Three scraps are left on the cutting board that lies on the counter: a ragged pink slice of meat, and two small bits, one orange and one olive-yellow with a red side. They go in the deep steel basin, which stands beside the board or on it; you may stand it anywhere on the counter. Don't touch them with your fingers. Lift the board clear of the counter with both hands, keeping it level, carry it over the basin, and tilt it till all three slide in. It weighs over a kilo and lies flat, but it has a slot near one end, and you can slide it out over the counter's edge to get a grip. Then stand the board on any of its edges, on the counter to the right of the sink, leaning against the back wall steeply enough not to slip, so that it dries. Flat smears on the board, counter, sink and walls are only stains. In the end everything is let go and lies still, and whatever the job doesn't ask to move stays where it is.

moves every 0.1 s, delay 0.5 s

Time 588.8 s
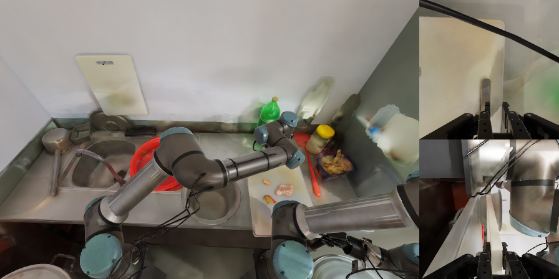C548 R613715309409500541500400500018 L587717401500600500498500600021

R495484517 L491485516500499500490
R494483523500498500490 L488484521500498501490
R494483526500497500490 L486485523
R495486526 L486487523500497501490
R496490525500497500490 L486491522500497500490
R496491524 L486494521500497500490
R497493521500498500490 L488497518
R497492521500498501490 L488496517499497500490
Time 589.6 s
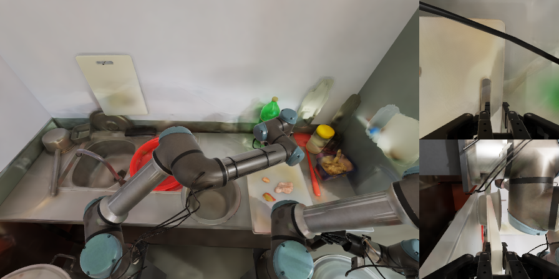C548 R612712313408500539500400500018 L585713404500600500497500600021

R497492521500498501490 L488496518
R497491522500497501490 L488495518499497501490
R497491523 L487495519
R497491523 L487495519500497501490
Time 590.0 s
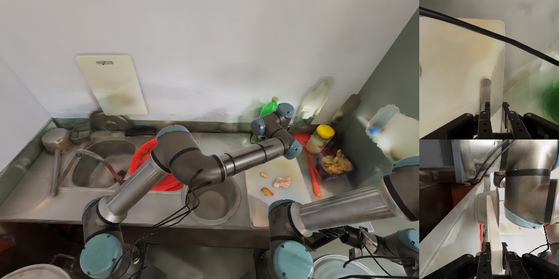C548 R611710319407500537500400500018 L582711409500600501495499600021

R497492520500498500490 L488496517
R497491520 L489495517
R497490520500498500490 L489494517
R497488521 L488493517500498500490
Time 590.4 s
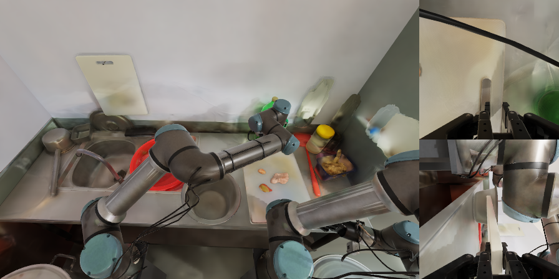C548 R610708324406500535500400500018 L580709414501600500493500600021

R497487521500498500490 L488492518
R497487522 L487491518499497501490
R497488519500498500490 L489493516
R496479524 L487483521
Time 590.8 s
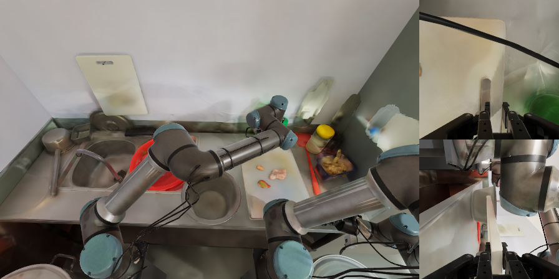C548 R609706329406499534501400500018 L577707418500600501491499600021

R495469529500498500490 L486474525499498501490
R488459527 L484463526
R481451524500501500490 L481455524500501500490
R471449518 L475454519
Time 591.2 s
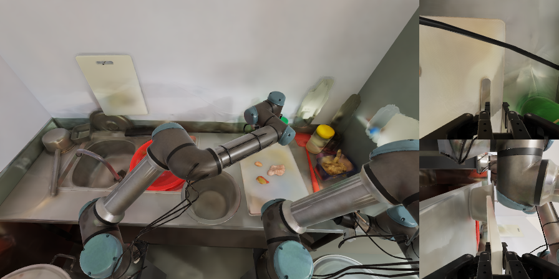C548 R608703333405499532501400500018 L575704422500600501489499599021

R462450512500503500490 L469454515500503500490
R454453509 L462456511
R450456507 L457456509
R447458505500503500490 L453459507500502500490
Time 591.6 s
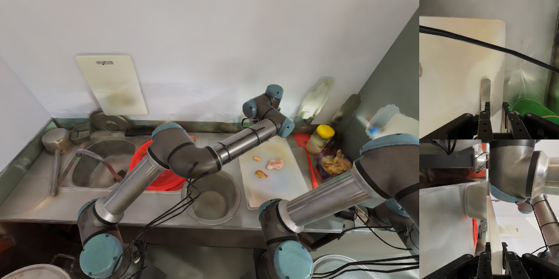C548 R607696340405499531501400500018 L572697428500600500488500599021

R445459505 L450461506
R444460504 L449461506500502501490
R444460504 L449462506
R449464504500502500490 L453466505500502501490
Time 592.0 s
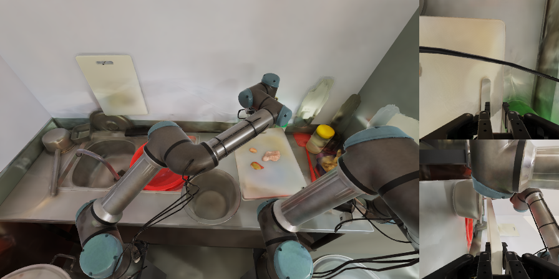C548 R598684342405500533500400500018 L564686431500600500490500600021

R454468503 L458470504
R467477502 L469479503
R479485502 L479487501
R488492501 L487493501
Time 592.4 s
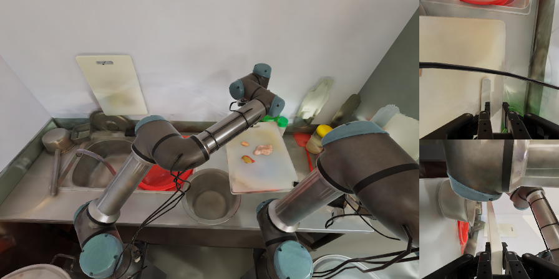C548 R585675343406500534500400500018 L553676433501600501491500600021

R494496501 L493497500
R497498501 L496499500
R498498501 L497500500
R499499501 L498500500
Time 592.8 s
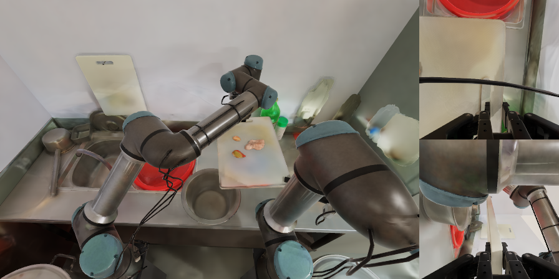C548 R575668344406500535500400500018 L544669434500600501493499600021

hold
hold
hold
hold
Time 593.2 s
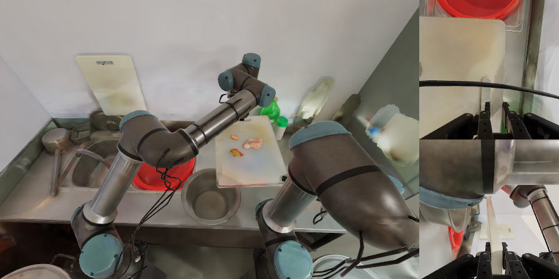C548 R573667344406500535500400500018 L543668434500600501493499600021

hold
hold
R496500503 L497501503
R491500507 L494501507500501500490
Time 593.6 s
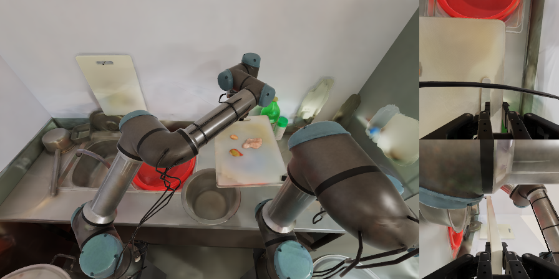C548 R573667344406500535500400500018 L542668434500600500493499600021

R486500510500501500490 L490501511
R485500511 L489501512
R484500512500502500490 L489501513499502500490
R483501513 L489501514
R482501513 L488502515
R483501512 L489502514500502499490
R482501513500502500490 L488502514
R482500513 L488502515
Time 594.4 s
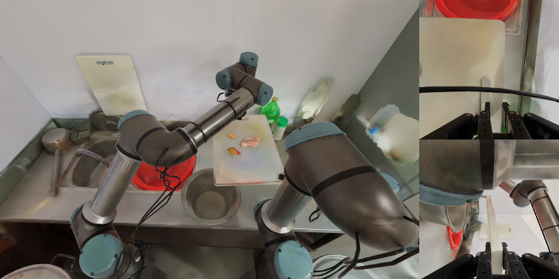C548 R570667346407500536500400500018 L539668436500600501494499600021

R481500513 L488502515500502500490
R483500512 L488502514
R482500512500502500490 L488502514
R481501512 L486502513
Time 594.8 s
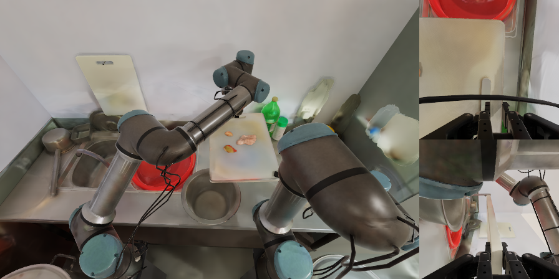C548 R565667349407500537500400500018 L536668440500600500495500600021

R480501512 L485502513
R482501511 L486502512500501500490
R481500510 L485502511
R480500509 L484502511
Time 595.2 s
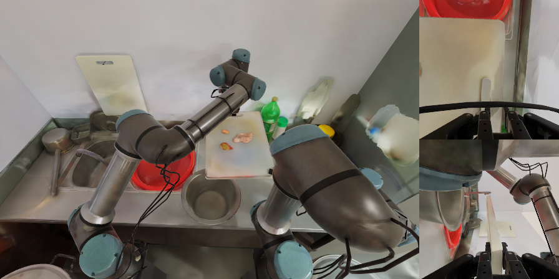C548 R561667352408500538500400500018 L533668443500600500496500600021

R479500509 L483502510
R480500508500501500490 L484502509
R480500507 L483500508
R479500507 L482500508
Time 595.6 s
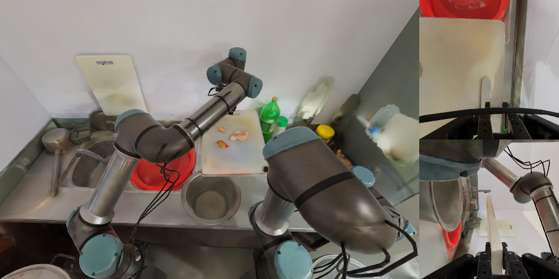C548 R556667355408500539500400500018 L529668446500600500497500600021

R478501506 L481500507
R480501506 L481500506500501499490
R479501505 L480500505
R479501504 L480500505
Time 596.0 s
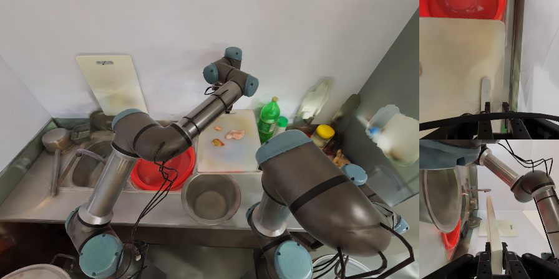C548 R551667357408500540500400500018 L524669448499600500498500600021

R478501504 L479499504
R479501504 L480499504
R481506503503500500490 L482495503504500500490
R483510502506500500490 L484491502506500500490
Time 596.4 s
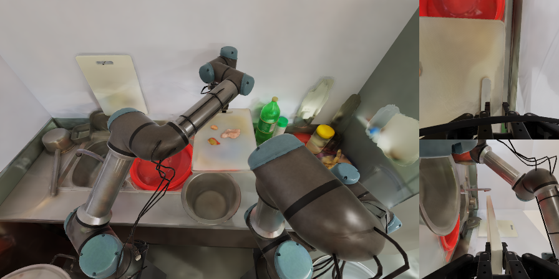C548 R546667359408500540500400500018 L520669450500600500498500600021

R484514502509500500490 L485488502509500499490
R488514501508500499490 L489489501508500499490
R492517501510500499490 L492487499510500499490
R495519501511500499490 L496484498511500499490
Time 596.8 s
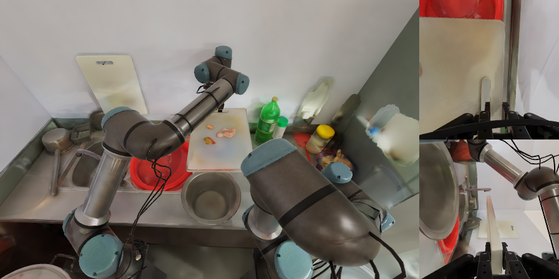C548 R541667359408500540500400500018 L514668450500600500498500600021

R498521501512500499490 L499482497513500499490
R499521500512500499490 L500482496512500499490
R500522500513500500490 L501482494513500499490
R500523499513500500490 L502481492513500499490
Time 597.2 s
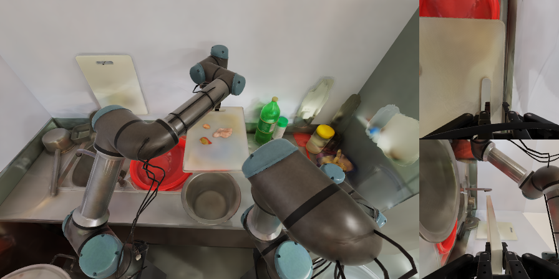C548 R537670360408497540500400493018 L511666451500600506498494600021

R500524499514500500490 L502481491514500499490
R500522499513500499490 L502482490513500499490
R500521499513500499490 L502482489513500499490
R501519499512500499490 L502482489513500499490
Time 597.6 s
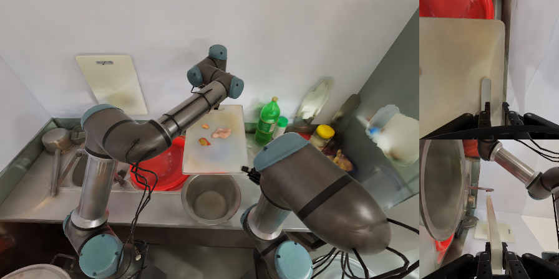C548 R536675360408494540500401484018 L510662450501599516498484599021

R501519499513500499490 L502481488513500499490
R501517499511500499490 L502482488511500500490
R500512499510500500490 L502481489510500500490
R500508499509500500490 L502480489509500500490
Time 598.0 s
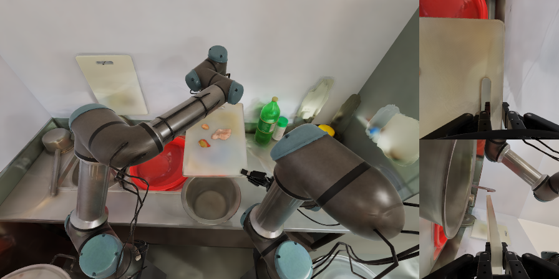C548 R536680360409490539499404473018 L510657448501596527498473596021

R500504499509500500490 L502479490508500499490
R501502499508500500490 L502480491508500499490
R501500499507499499490 L502479491507500499490
R501499499507499499490 L502480491507500499490
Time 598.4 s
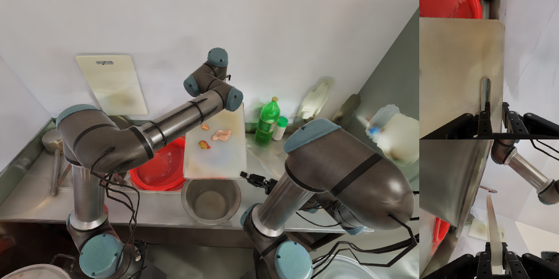C548 R536684360409486538499407464018 L510653445501593536498464593021

R501499499507499499490 L502480491507500499490
R501499499507499500490 L502481491507500499490
R501500499505500500490 L503485493505500499490
R501500499505500500490 L503486493505500499490
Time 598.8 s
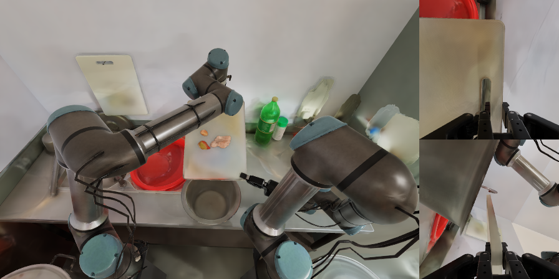C548 R536685360409484537499409458018 L509648443501591542499458591021

R500500499504500500490 L502487493505500499490
R501500499504500500490 L502487493505500499490
R501499499504500500490 L502487494504500499490
R500499499504500500490 L502488494504500500490
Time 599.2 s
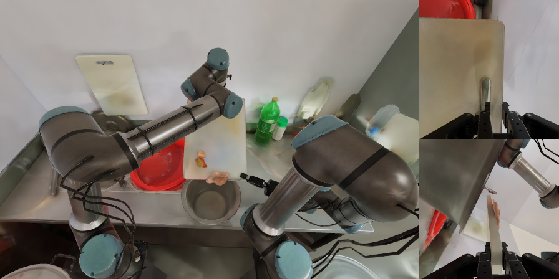C548 R536685359408482536498412453018 L509643440501588547498453588021

R500499499503500500490 L502489495504500500490
R500500499503499500490 L502490495504500500490
L502492496503500500490
R500500499502499499490 L502493497
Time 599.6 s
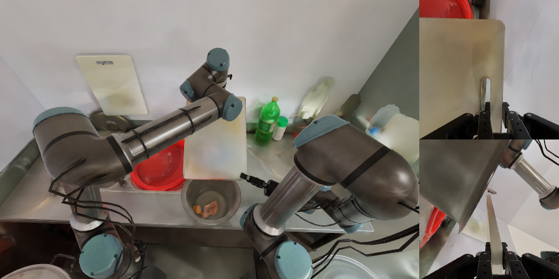C548 R536684359409481536498414450018 L509640439502586550498450587021

L502493497503500499490
R500500499502500499490 L502493497
L502493497
R500500500 L502493498
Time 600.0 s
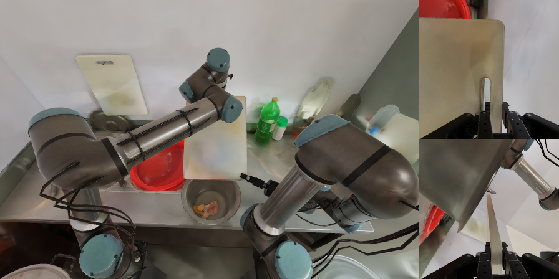C548 R536684359409480535499415447018 L509638437501585552499448585021

L502494498502499499490
R500500500501500500490 L502494499
R500499500 L502494499
L502494499502500499490
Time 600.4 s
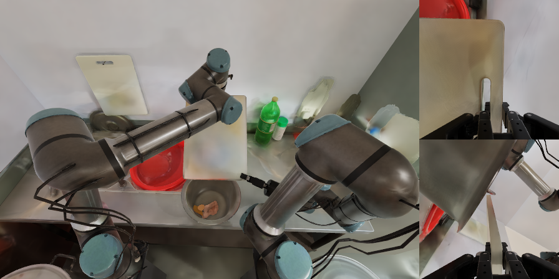C548 R536684359408480534498416446018 L509637436502584554499446584021

R500499500501500501490 L502495499
L501495499503500500490
L502495499
R500500500501500500490 L502495499
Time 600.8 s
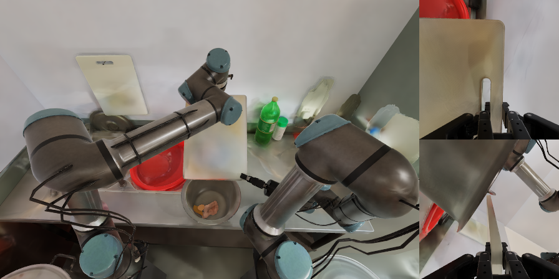C548 R536684359408480534498417445018 L509636436502584554498446584021

L501495499
R500500500502500500490 L501495499
L501495499
L501496499
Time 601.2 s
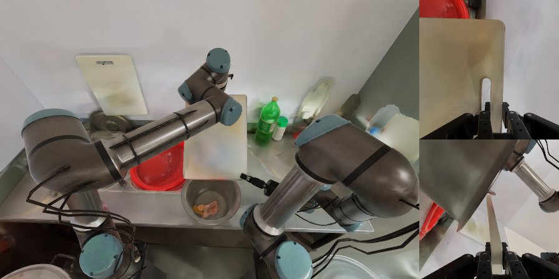C548 R536684359408479534498417444018 L510635435502583556498444583021

L501497500
L501498500
L502498501
L502498501
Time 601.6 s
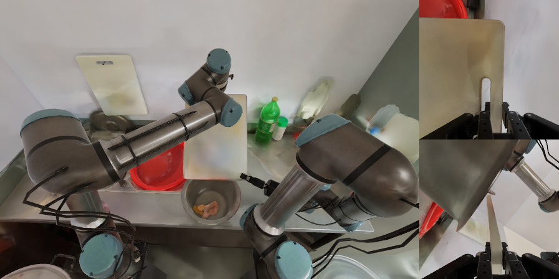C548 R536684359408479534498418443018 L510634435502583556498444583021

L502498501
L501499501
L501499501
R502500505502500500490 L503493501504500499490
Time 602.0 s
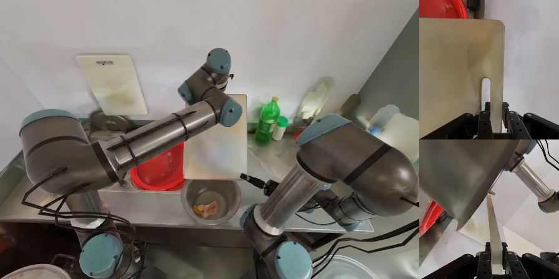C548 R536684359408478533498418442018 L510634434501582557498443582021

R503500510504500500490 L504487502506500499490
R505500515507500500490 L505481502508500499490
R505500518508500499490 L505477502509500499490
R506500520509500499490 L506476502510500499490
R505501518508500499490 L505478502509500499490
R505501519508500499490 L506478501509500499490
R505500520509500500490 L506478501510500499490
R506500521509500500490 L506476501510500499490
R506500522510500500490 L506475500511500499490
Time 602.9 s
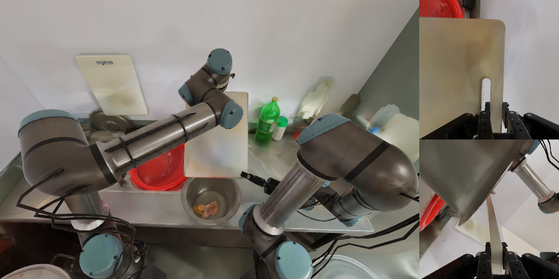C548 R537684362408476532498422438018 L511629435502579562498438579021

R507499523510500500490 L506475500511500499490
R506500520509501500490 L505478500509500500490
R506499520509501499490 L505479500509500500490
R505499521509501499490 L505479500509500500490
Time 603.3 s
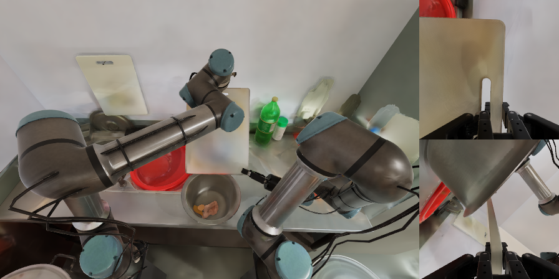C548 R539684367408475530498427432018 L512624435502574568498432574021

R506500522509500499490 L505478499510500499490
R506500523510500499490 L505478499510500499490
R506500524510500500490 L506477499511500499490
R505500521509500500490 L505480499509500499490
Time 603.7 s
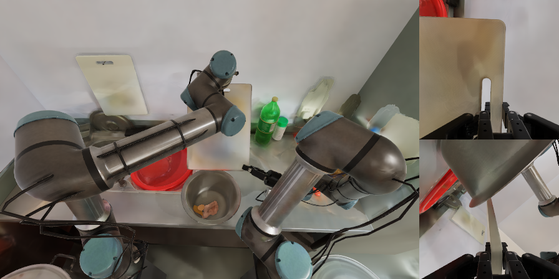C548 R540684372408472528498432426018 L513619435502568573498427568021

R505500521509500500490 L505481499509500499490
R505499521509500499490 L505481498509500499490
R506499522509500499490 L505481498510500499490
R506499523509500499490 L505481497510500499490
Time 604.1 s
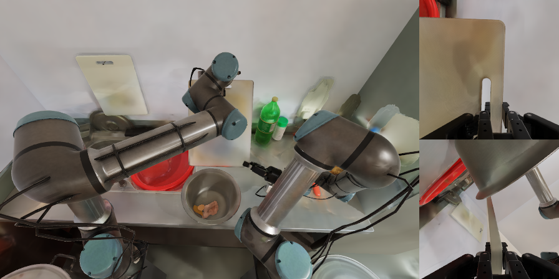C548 R542684377408470526498438421018 L514614435502562579497422562021

R506500524509500499490 L505481497511500499490
R505500521508500500490 L504483498509500500490
R505500521508500500490 L504484497509500500490
R505500522509500500490 L504485497509500500490
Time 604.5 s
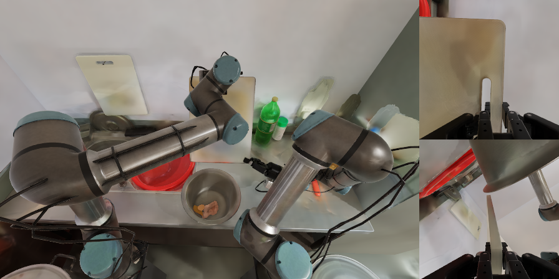C548 R543683382408469523498445417018 L516609434503556583497417556021

R505500523509500499490 L504484497510500499490
R505500524510500499490 L504484496510500499490
R505500524510500499490 L504484496510500499490
R505500521508500500490 L504486497509500499490
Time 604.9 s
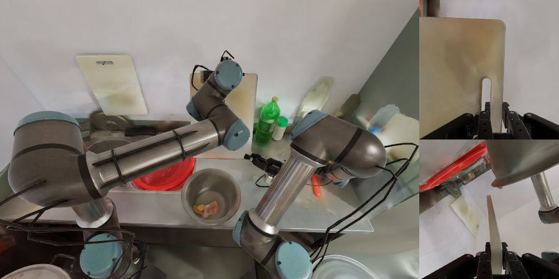C548 R544683387408467521498451413018 L517605434503549587497413549021

R505500521508501500490 L504487496509500499490
R505500521508501500490 L504488496509500499490
R505500522509501499490 L504488496509500499490
R505500523509500499490 L504488496510500499490
